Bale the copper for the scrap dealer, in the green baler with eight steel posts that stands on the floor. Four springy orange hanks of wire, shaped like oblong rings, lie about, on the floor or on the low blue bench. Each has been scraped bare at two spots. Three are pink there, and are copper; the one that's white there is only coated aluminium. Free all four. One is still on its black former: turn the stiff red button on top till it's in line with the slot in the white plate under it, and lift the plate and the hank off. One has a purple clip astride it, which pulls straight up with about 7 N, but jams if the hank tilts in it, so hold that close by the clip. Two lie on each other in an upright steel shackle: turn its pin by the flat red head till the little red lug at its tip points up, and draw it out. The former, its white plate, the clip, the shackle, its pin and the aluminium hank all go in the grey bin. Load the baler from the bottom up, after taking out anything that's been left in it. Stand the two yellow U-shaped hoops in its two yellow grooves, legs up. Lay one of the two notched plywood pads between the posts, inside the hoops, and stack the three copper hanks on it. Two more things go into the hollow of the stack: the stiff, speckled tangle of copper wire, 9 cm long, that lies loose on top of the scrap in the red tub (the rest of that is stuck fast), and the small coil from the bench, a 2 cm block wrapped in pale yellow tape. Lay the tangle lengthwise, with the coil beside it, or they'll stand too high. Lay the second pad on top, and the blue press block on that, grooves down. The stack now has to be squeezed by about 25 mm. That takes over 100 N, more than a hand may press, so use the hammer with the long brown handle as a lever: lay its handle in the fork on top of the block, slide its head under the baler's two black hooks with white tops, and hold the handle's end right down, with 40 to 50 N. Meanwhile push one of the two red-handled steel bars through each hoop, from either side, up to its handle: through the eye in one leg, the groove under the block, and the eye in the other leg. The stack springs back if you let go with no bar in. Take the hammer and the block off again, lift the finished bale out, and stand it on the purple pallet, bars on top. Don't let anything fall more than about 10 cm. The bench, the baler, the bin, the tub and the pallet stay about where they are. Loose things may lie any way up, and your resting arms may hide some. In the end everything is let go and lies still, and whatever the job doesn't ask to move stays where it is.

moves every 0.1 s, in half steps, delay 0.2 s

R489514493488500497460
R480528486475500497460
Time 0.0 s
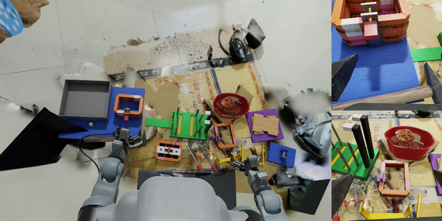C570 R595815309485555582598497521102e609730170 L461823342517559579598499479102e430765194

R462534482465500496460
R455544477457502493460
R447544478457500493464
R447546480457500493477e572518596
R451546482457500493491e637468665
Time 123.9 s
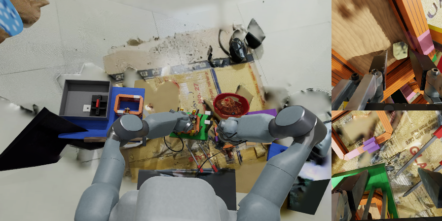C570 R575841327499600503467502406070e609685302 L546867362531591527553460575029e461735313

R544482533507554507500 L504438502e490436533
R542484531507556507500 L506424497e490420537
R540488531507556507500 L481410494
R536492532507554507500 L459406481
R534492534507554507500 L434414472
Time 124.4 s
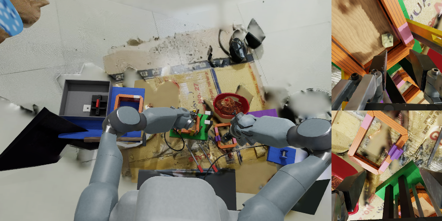C570 R587837335496599510424504435073e622686291 L545854362531591527552460575029e457724318

R530492535507554507500 L429422462
R529496537507554505500 L412438456e418416504
R527498537507554505500 L408446455e425414499
R523500538507554507500 L398466454
R523500538507554507500e512530482 L394480452
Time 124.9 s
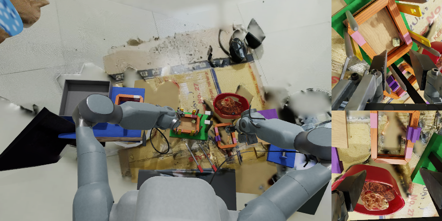C570 R595835344497598518402501480073e628690284 L526835356531591528552459575029e436705321

R521502540507554507500e509532487 L398502452e441454481
R517504540507556507500 L404512457e458458485
R513506541507554505500 L424516467
R507508543507554507500 L443514479
R505510544507554507500 L478506488e508480503
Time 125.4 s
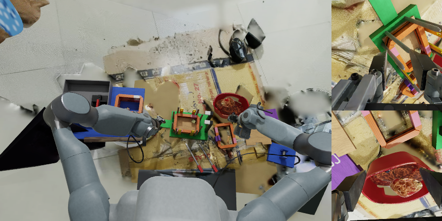C570 R601835354502597525405494531073e629697282 L500833347532591527553459575029e420693318

R507510545507554505500 L491502495e524478511
R501512546505554507500
R501514546505554507500e480548515
R500516548507554505500e476552515
R494520549507554507500 Le521484508
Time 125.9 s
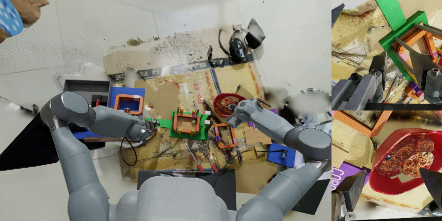C570 R601837366509596528433485573073e625704287 L495834345531591527553460575029e420690318

R488522552507554507500 Le525484509
R492522551507556505500
R490522550505554507500
R492520549505552507500
R501516538504542503500
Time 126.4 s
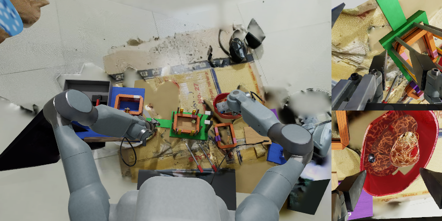C570 R598842378517595527478477595073e615716293 L495834345531591527553460575029e423688319

R501512526504530502500 Le515492504
R503508512502514502500 Le513492505
R502504502
R504502498
R502502496
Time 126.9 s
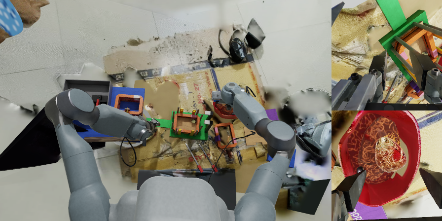C570 R597845386521594525504473596073e606723298 L495834345531591527553460575029e425687319

R502502496
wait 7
R500522504500496500500
R501542508500492500500
R507556507498492498500
R513558510498494496500
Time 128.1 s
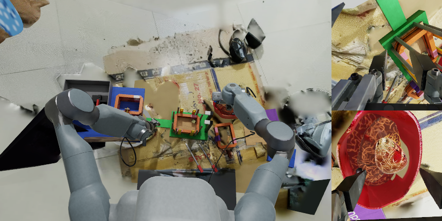C570 R596847386519595526502473596073e604725298 L495834345531591527553460575029e425687319

R519550510
R521542510
R521528508
R513516505
R511512505
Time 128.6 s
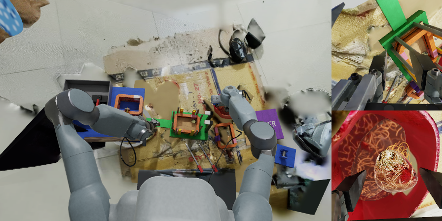C570 R598860388519595526498474597073e593734300 L495834345531591527553460575029e425687319

R505512505
R502506502502500500460
R504500502502500500460
R502500500500500500460
R498500502500500500460
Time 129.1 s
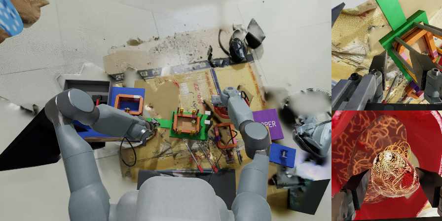C570 R599863389519595526498474596059e589736300 L495834345531591527553460575029e425687319

R498500500500500500460
R500500500500500500460
R500486500
R500472500
R498450504
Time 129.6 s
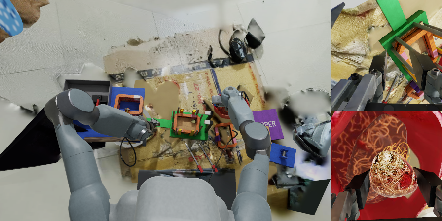C570 R599863389519595526498474596056e589736300 L495834345531591527553460575029e425687319

R495440505
R495446505
R492456503
R494476501
R498492502
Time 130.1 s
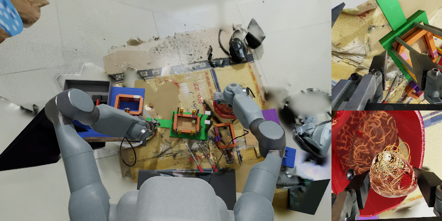C570 R600851389519595526499474596056e600728299 L495834345531591527553460575029e425687319

hold
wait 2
R502466500
R502432500
R481396506500498504490
R456384501499496506490
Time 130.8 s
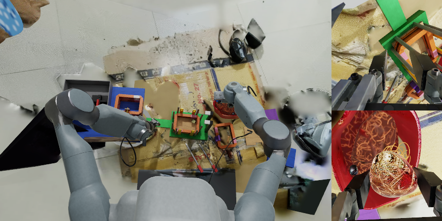C570 R600845388520595526499474597056e604724299 L495834345531591527553460575029e425687319

R409408495497492512490
R376438491496490519490
R362458478492490519490
R366458478492490519490e491502507
R365462468492492519490e491508505
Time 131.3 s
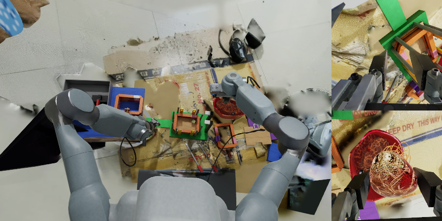C570 R585826387511597523497477597056e611712298 L495834345531591527553460575029e425687319

R368470459490494519490
R371480445488496518490
R376486436486498516490
R392514420483504512490
R405536413481512510490
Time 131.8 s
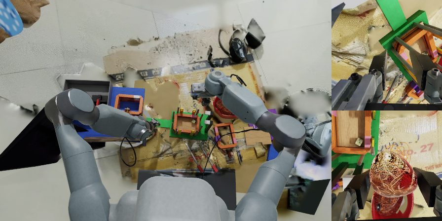C570 R553818378495599515496485599056e608713300 L495834345531591527553460575029e425687319

R444576422482518504490
R477604440488520497490
R508624469495512493490
R518626496499502494490
R510602499e458544503
